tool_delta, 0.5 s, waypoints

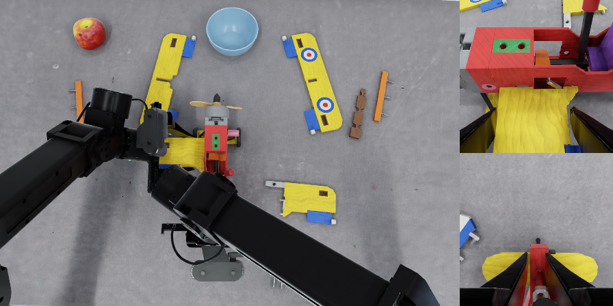R -28 704 78, 0 100 -7, -100 0 1, 16. L -82 698 242, 77 63 11, -2 18 -98, 62. Camera 766, 0 95 32, 100 0 0

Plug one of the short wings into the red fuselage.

R500500500501500500513 L499500500501499501510
